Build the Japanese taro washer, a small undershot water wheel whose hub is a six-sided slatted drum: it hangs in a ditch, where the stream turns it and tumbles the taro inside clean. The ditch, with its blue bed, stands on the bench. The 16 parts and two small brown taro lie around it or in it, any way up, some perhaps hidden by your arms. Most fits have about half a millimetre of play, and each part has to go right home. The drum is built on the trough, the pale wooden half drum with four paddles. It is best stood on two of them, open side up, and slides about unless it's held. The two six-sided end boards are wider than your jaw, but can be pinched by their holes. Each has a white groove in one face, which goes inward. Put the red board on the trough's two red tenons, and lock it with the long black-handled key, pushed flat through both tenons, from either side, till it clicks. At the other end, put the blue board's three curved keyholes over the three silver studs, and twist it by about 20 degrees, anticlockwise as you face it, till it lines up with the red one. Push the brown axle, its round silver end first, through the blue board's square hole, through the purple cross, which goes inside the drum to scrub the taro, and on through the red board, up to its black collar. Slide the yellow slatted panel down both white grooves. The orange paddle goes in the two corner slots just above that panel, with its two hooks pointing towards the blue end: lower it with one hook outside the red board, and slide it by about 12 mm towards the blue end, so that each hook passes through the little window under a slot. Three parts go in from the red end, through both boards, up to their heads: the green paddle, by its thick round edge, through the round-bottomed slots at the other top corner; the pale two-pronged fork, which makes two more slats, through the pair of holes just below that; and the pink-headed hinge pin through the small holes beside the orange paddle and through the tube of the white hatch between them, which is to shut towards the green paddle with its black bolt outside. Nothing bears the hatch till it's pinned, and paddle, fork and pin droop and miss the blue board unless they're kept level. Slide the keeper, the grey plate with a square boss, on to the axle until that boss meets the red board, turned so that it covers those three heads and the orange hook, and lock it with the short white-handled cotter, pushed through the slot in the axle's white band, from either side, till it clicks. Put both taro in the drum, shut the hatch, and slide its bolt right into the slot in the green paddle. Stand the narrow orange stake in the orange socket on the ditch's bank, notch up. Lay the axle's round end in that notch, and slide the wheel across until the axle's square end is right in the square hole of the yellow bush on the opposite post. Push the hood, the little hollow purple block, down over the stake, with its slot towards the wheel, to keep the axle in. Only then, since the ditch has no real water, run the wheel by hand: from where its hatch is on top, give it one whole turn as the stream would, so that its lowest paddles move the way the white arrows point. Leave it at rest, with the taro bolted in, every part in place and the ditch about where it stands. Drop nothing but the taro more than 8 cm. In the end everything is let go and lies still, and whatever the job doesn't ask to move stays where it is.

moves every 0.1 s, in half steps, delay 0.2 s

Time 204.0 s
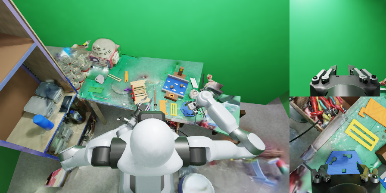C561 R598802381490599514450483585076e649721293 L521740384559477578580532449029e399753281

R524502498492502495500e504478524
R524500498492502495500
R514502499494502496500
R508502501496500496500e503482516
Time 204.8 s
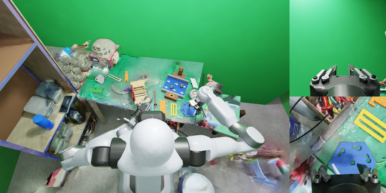C561 R607803380499600501451498587076e649718300 L522740384559477577579532449029e399753282

Re502484506
Re504484504
hold
hold
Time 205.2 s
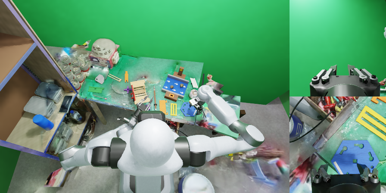C561 R608803380500600500451500587076e649717302 L522740384559477577579533449029e399753282

hold
R500516502
R500530502500502502500
R498528498
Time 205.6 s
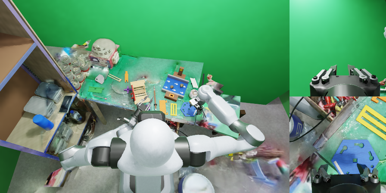C561 R608804381500600500451500587076e649716302 L522740384559477577579533449029e399753282

R500522496e502486506
R498520498e503484508
R504518498
R502514502
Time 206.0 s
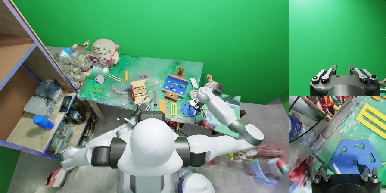C561 R607809380499600500451500587076e649716303 L522740384559477577579533449029e399753282

R500514502
R498516500
R500518498e502488506
R500512498e502484506
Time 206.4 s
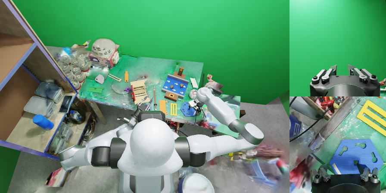C561 R608811381499600500452499588076e649716304 L522740384559477577579533449029e399753282

R504504498500500498478
R502500500502502500478
R500500500500500500484
R500500498500500500488
